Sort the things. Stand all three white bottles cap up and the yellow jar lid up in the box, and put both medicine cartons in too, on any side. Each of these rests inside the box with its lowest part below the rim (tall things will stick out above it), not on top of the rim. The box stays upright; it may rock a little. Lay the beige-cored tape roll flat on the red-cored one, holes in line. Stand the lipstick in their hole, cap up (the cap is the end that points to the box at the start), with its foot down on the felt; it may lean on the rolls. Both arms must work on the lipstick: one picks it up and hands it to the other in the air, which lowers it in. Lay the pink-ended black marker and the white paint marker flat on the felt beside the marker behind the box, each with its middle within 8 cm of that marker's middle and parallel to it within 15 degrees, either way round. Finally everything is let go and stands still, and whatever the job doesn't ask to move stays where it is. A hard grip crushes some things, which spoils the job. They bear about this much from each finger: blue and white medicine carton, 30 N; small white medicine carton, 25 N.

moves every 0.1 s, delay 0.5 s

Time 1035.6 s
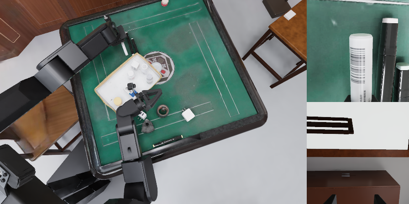C575 R510685314585491552490401499029e498696216 L458720396518594529590473534014e402660331

L505510496496500499500
L502506498
L501504501499500499500
L502507499
L501504500
L501501500
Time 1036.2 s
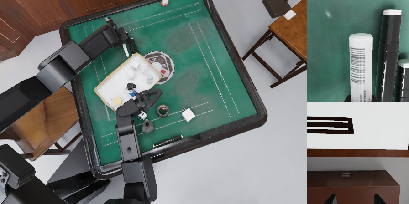C575 R510685314585491552490401499029e497696216 L460724395520595525590472534014e403659331

L502501502
L501503501
L500505498
L500502499
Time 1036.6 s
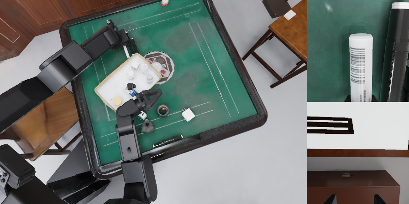C575 R510685314585491552490401499029e497696216 L461727394521595523590472534014e405659330

L500502499
L501500500499500501514
L500501499499500501512
L501499500500500500507
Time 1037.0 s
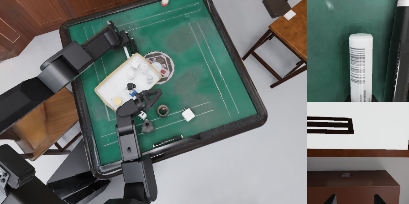C575 R510685314585491552490401499029e497696216 L461728394521595524590472534014e405659330

hold
hold
hold
hold
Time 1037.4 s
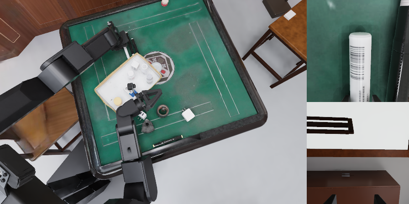C575 R510685314585491552490401499029e497696216 L461729394521595523590472534022e406659330

hold
hold
hold
hold
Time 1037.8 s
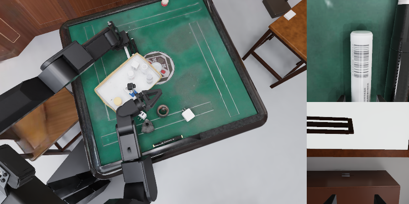C575 R510685314585491552490401499029e497696216 L461729394520595523590472535025e406659330

L494497503500500501500
L489493505501500502500
L490490507
L492488509
L494486505
L498479505
L493473500
L486474491501499502500
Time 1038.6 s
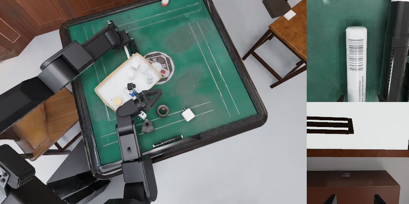C575 R510685314585491552490401499029e497696216 L461726394521595523590472534025e406658330

L491465488503501500500
L495464482502502499500
L500475491503503498500
L500489501504503499500
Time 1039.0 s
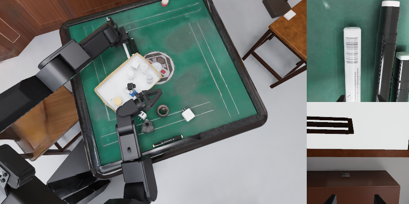C575 R510685314585491552490401499029e497696216 L461720394519596522590474535025e403658331

L494502502
L492504502
L492504503
L492504503
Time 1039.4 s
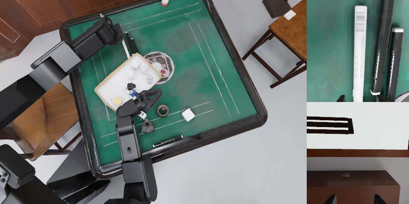C575 R510685314585491552490401499029e497696216 L459707388520595522589473535025e396659333

L493504502
L496504500
L498502500
hold
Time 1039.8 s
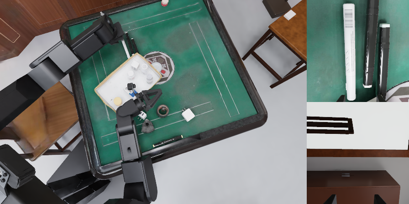C575 R510685314585491552490401499029e497696216 L459704387522595523590471533025e395659333

hold
hold
hold
hold
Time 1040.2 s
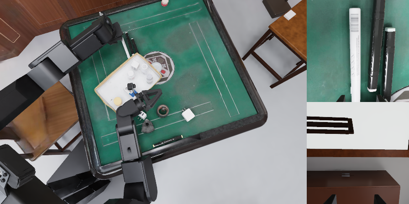C575 R510685314585491552490401499029e497696216 L458705388520595524590472534025e394659333

hold
hold
hold
hold
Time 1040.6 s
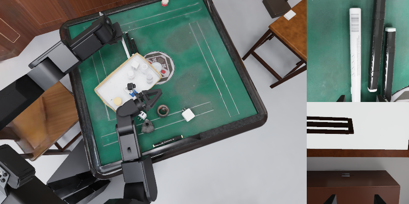C575 R510685314585491552490401499029e497696216 L458705388520595524590472534025e394660333

hold
hold
hold
hold
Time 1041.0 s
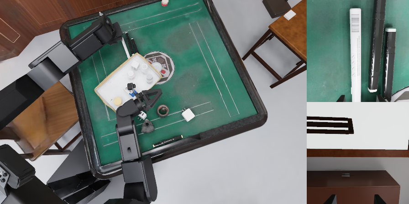C575 R510685314585491552490401499029e497696216 L458705388520595524590472534025e394660333

done
